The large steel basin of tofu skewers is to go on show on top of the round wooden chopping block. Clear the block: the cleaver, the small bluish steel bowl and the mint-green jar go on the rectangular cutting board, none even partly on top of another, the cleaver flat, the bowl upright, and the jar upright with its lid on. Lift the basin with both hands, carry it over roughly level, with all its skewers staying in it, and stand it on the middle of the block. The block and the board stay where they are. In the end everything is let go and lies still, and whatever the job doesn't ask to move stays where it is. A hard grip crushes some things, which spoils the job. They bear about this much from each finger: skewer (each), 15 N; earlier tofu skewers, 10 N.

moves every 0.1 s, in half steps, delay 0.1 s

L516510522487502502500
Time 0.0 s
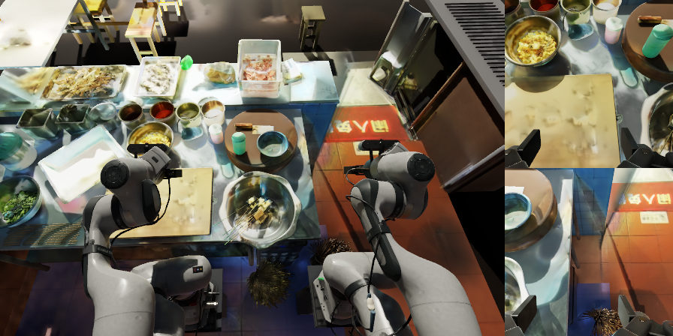C560 R599720371498588548600502501089e590670220 L420716367500587549600499501089e444669218

L534520543474504502500
L548528564466504501500
L558532578460504500500
L562534586460502500500
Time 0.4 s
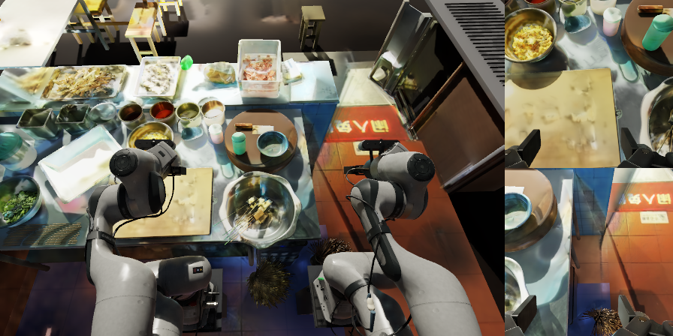C560 R599720371498588548600502501089e590670220 L424719371499591541600501499089e443662225

L564538586463502498500
L562538586467500498500
L561538583470500496500
L562536579473500498500
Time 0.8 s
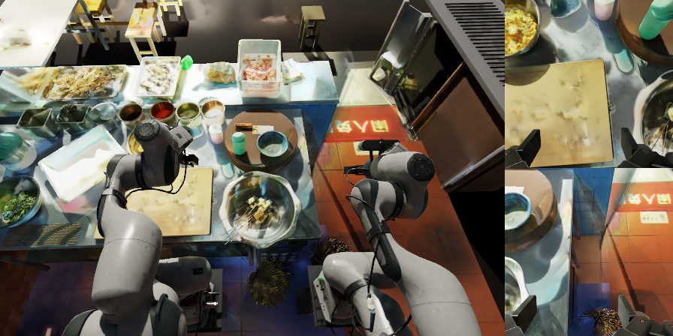C560 R599720371498588548600502501089e590670220 L432725382499597526600502496089e440649245

L562536579475500498500
L563536578478500497500
L561538577480498498500
L561538577482498498500
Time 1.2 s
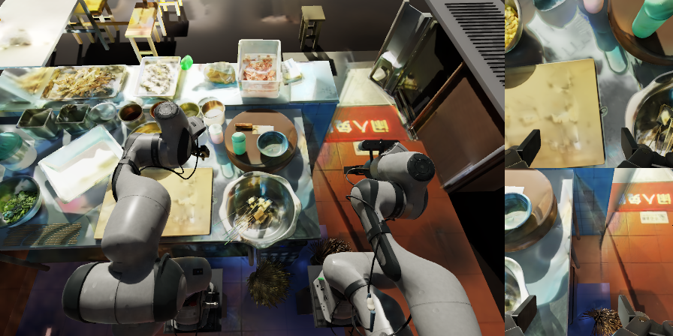C560 R599720371498588548600502501089e590670220 L440732393499599516600501494089e439643264

L559538576484498499500
L559538576485498499500
L557538576485498501500
L555536575487498502500
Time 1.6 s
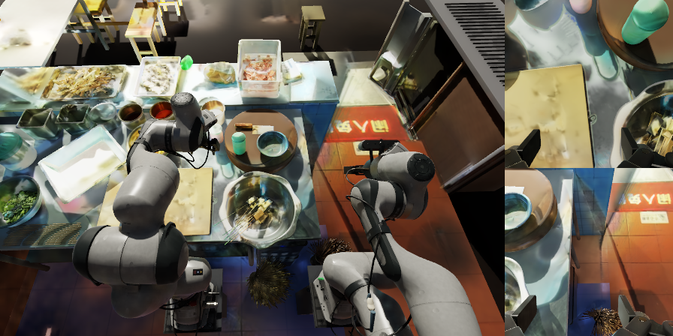C560 R599720371498588548600502501089e590670220 L449738403501600509600500494089e439642281

L555536577489498503500
L557536578491498503500
L555536577491498503500
L557538576491498503500
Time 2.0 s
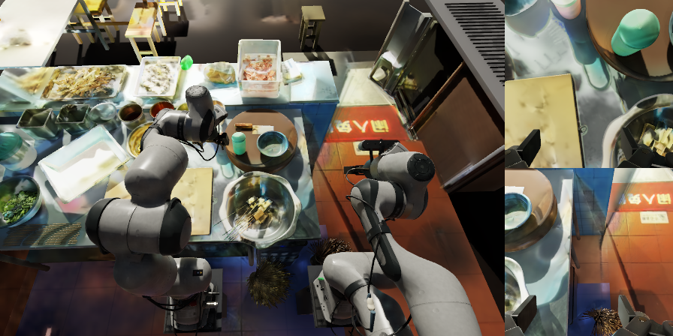C560 R599720371498588548600502501089e590670220 L458744414501600505600499493089e439643296

L557538578493498502500
L557538578493498502500
L557538578493498502500
L557536578495498503500
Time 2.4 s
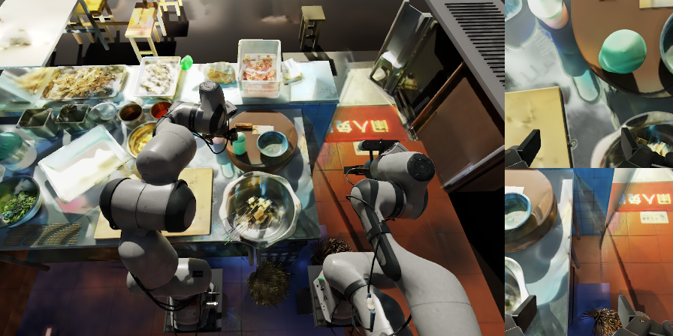C560 R599720371498588548600502501089e590670220 L466751424501600502600499493089e440648310

L557536578495498503500
L553534574495498503500
L546530566
L537524554
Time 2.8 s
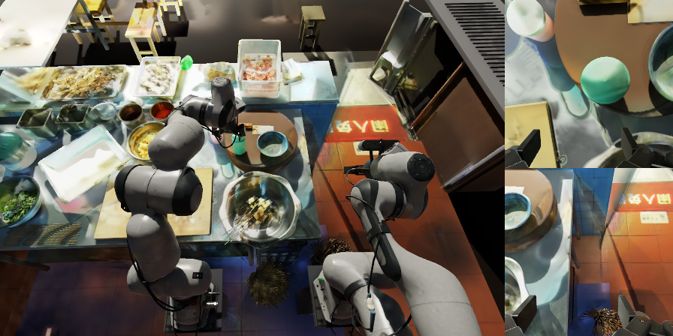C560 R599720371498588548600502501089e590670220 L475757434502600501600498493089e441654322

L529518545
L524512537
L519508532
L513504525
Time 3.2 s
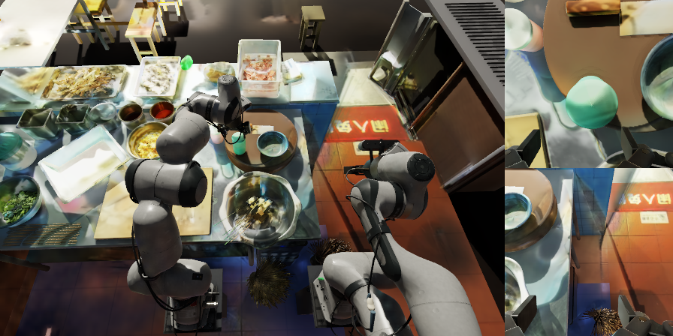C560 R599720371498588548600502501089e590670220 L479760440502600500600498493089e443659329

L510504520
L509504518
L510504516
L510504516
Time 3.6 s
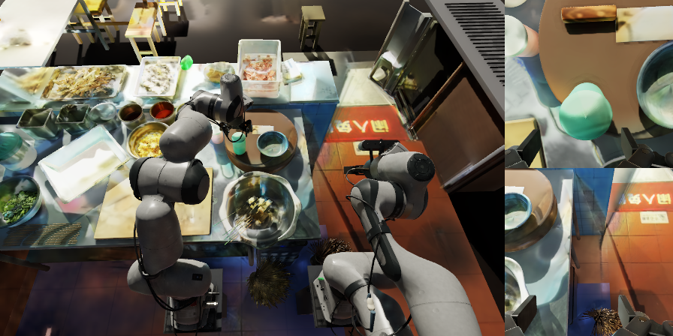C560 R599720371498588548600502501089e590670220 L482761443502600500600498493089e444662332

L510504516
L504502512
L502500507
L499498504498498506500
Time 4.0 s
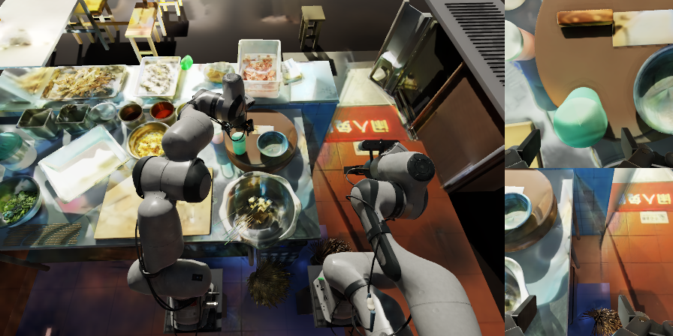C560 R599720371498588548600502501089e590670220 L483762445502600500600498493089e444664334

L496496501498498506500
L496496501
L496496501
hold
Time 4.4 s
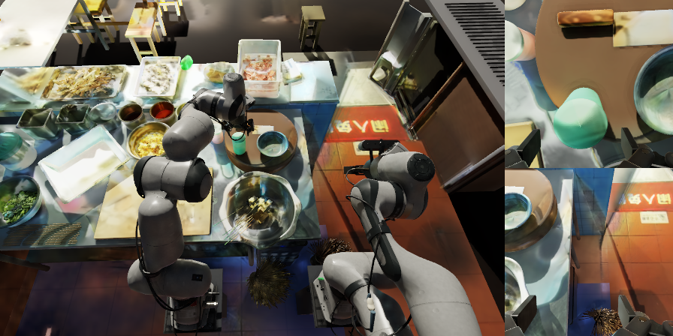C560 R599720371498588548600502501089e590670220 L483762445501600500600499493089e445664335

hold
hold
hold
hold
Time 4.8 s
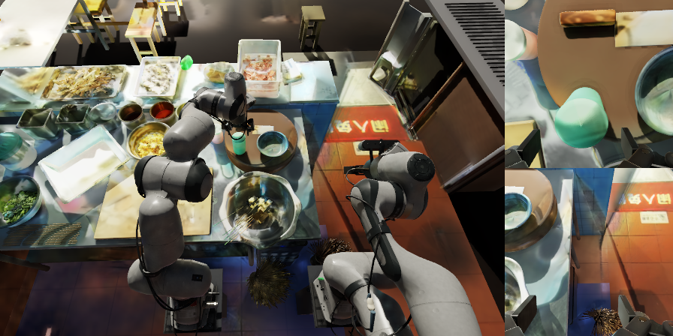C560 R599720371498588548600502501089e590670220 L483762445500600499600500493089e445665335

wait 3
L500530500
L500560500
L500586500
L501584503
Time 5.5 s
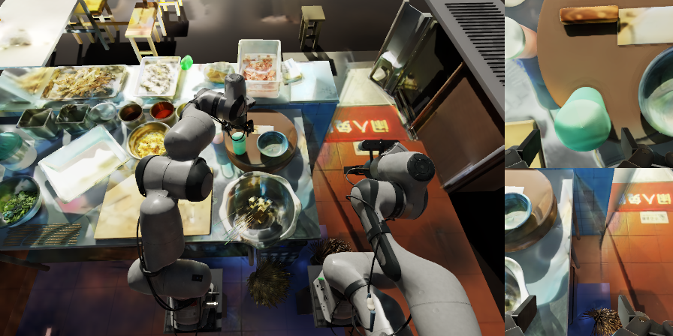C560 R599720371498588548600502501089e590670220 L482766445499600498600501493089e445666336

L503568503
L503552505505498497500
L501542504507498498500
L501530503507498498500
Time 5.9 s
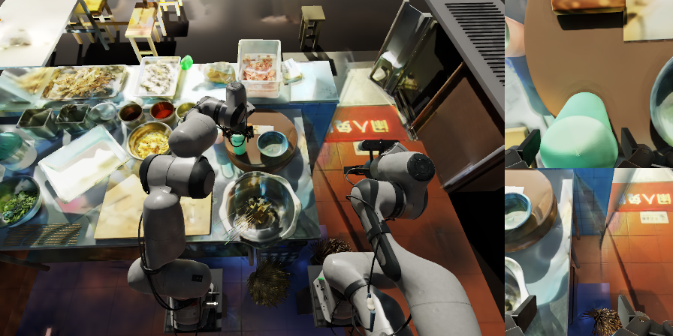C560 R599720371498588548600502501089e590670220 L483776445499600497600501494089e446670340

L499524502507500498500
L500514500
L500508500
L500506500
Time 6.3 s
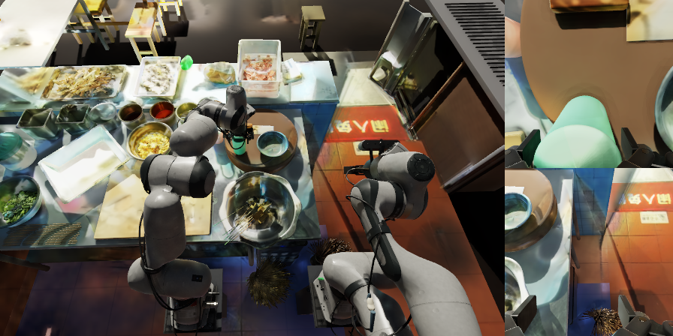C560 R599720371498588548600502501089e590670220 L483780445499600498600501494089e446670340

L500504500
L500504500504500499460
L499502497503500499460
L499500496503500499460
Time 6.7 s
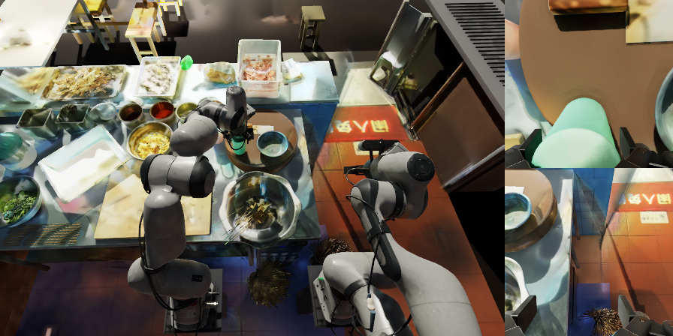C560 R599720371498588548600502501089e590670220 L483780446500600499600500494081e446670340

L499496497502500501460
L499510491498500499460
L500512494498500499460
L498510493498500499460
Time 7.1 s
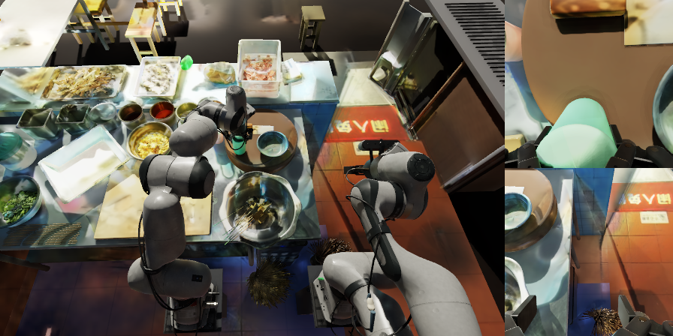C560 R599720371498588548600502501089e590670220 L483779446500600500600500494068e446669339

L498510493
L498510493
L498510493
L497510495
L498490493
L498470493
L498432493
L498394493
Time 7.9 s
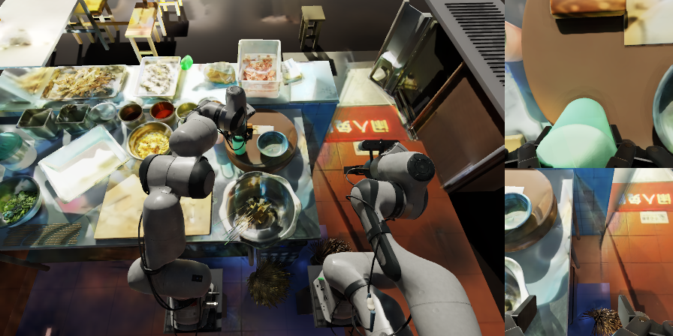C560 R599720371498588548600502501089e590670220 L483779446500600501600500494068e446669339

L500398494
L501416496
L504442499
L507462498
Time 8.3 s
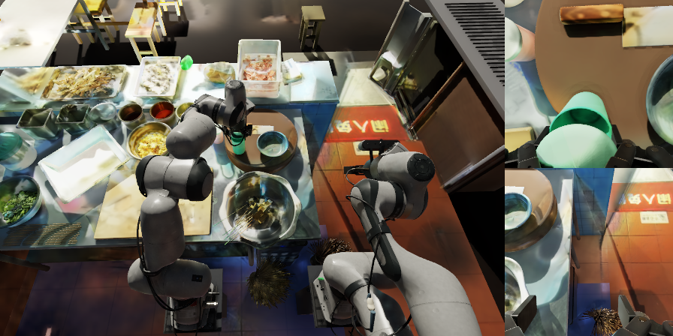C560 R599720371498588548600502501089e590670220 L482770445499600502600501494068e445666336

L507474498
L506478500
L506484500
L506490502
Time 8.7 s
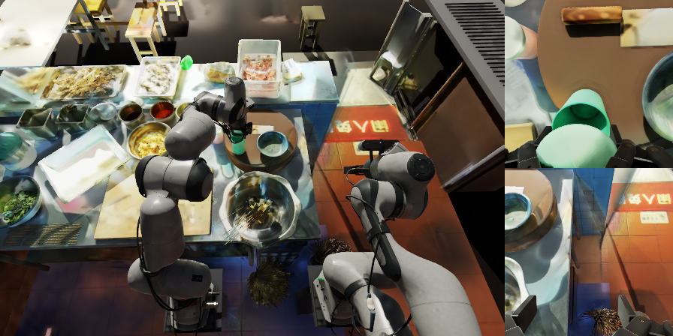C560 R599720371498588548600502501089e590670220 L482766445499600500600501495068e445665336

hold
hold
L497504501
L497504501
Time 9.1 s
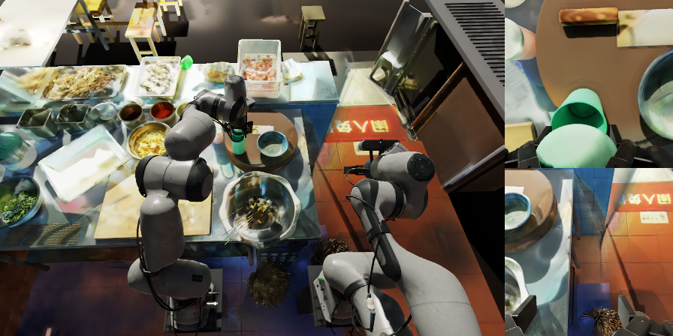C560 R599720371498588548600502501089e590670220 L483765445500600500600500494068e445665336

L500504500
L500504500
L502504501
L502504501
L500504500
hold
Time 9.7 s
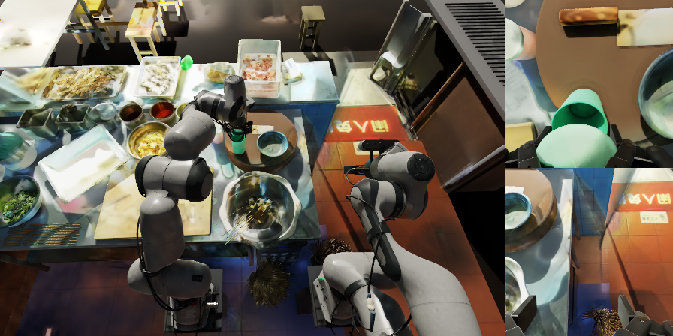C560 R599720371498588548600502501089e590670220 L483765445500600499600500494068e445665336

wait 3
L499500515
L499500529
L499500542
L498500550
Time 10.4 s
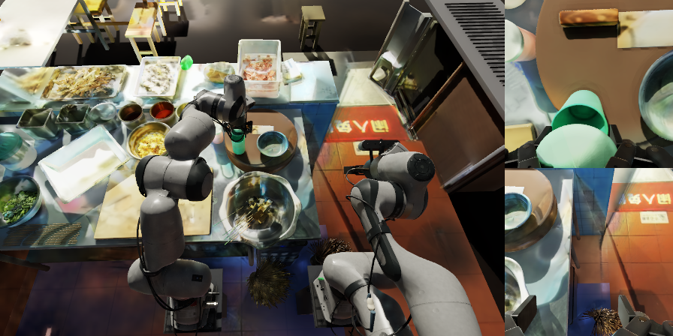C560 R599720371498588548600502501089e590670220 L483765446500600500600500494068e445666337

L498508546
L497514541
L497528528
L496536520
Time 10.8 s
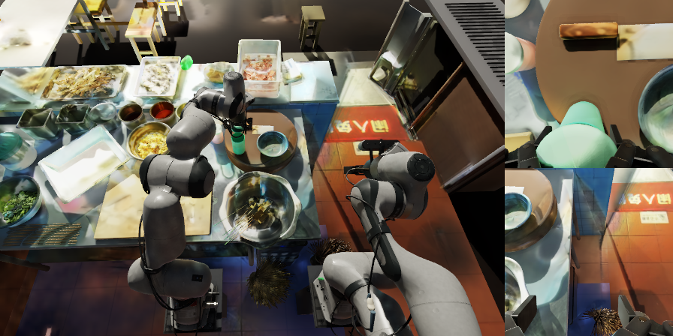C560 R599720371498588548600502501089e590670220 L483767452502600500600498494068e446670340

L496540511
L496540507
L496534505
L494528504505500504490
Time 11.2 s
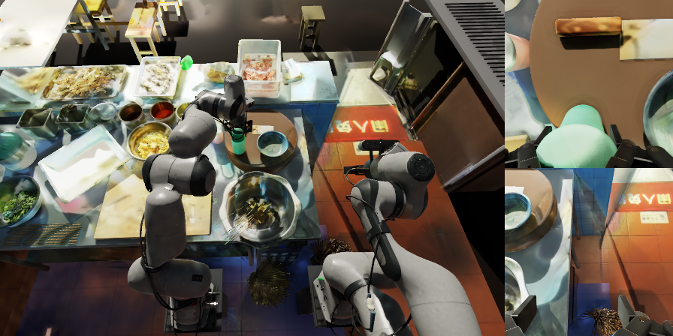C560 R599720371498588548600502501089e590670220 L483772451502600497600498494068e446673343

L494522504505500504490
L493520502505500504490
L494518504507500504490
L494516504507500504490
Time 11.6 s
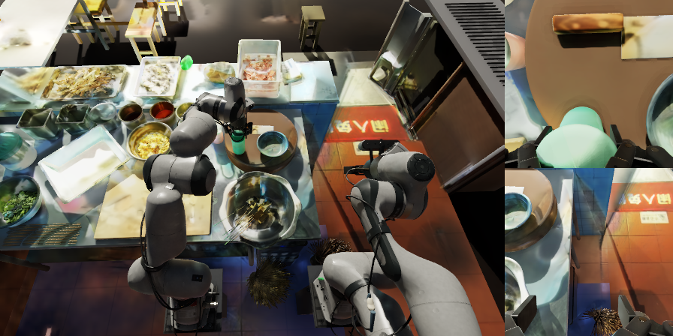C560 R599720371498588548600502501089e590670220 L483775451502600497600498494068e446674343

L494512504504500506490
L492510506504500506490
L494508506504500506490
L494506506504500506490
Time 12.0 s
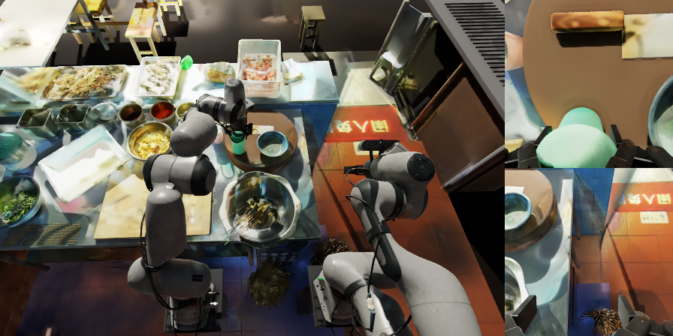C560 R599720371498588548600502501089e590670220 L483777451502600497600498494068e446674343

L494504506506500506516
L494504506506500506516
L494504506505500504516
L497502501503500503511
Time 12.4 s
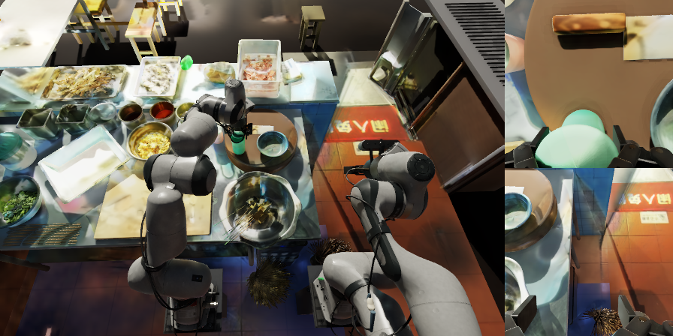C560 R599720371498588548600502501089e590670220 L483777452501600498600499494078e446674343

hold
hold
hold
L499496497
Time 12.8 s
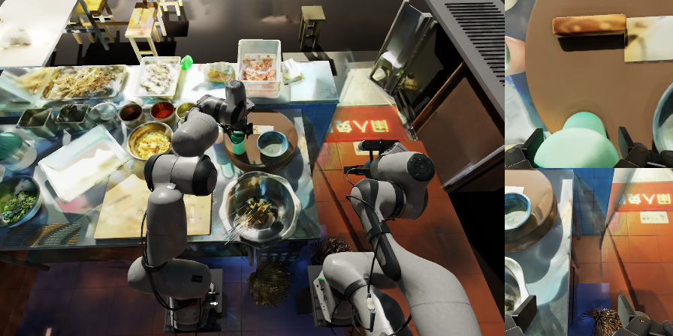C560 R599720371498588548600502501089e590670220 L483778452500600500600500493084e447674343

L499496497
L499496497
L499496497
L499484497
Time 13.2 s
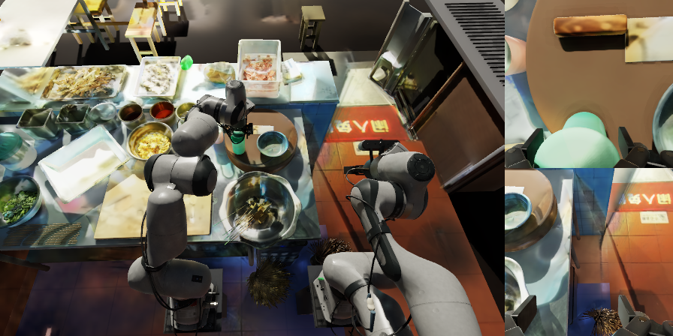C560 R599720371498588548600502501089e590670220 L482778452500600500600500494084e447674343

L499472497
L499456497
L498448493
L497452489
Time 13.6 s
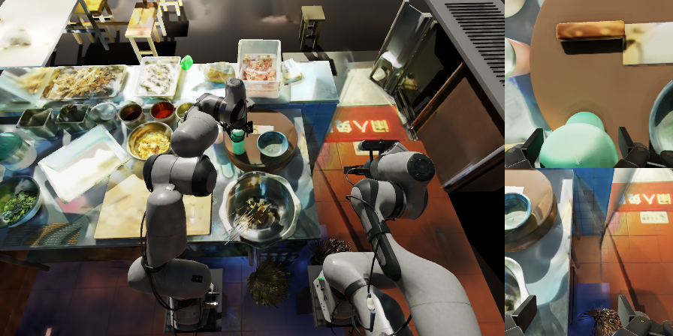C560 R599720371498588548600502501089e590670220 L483774453500600502600500494084e447673342

L498460487
L500476487
L502488488494500500500
L502498488494500500500
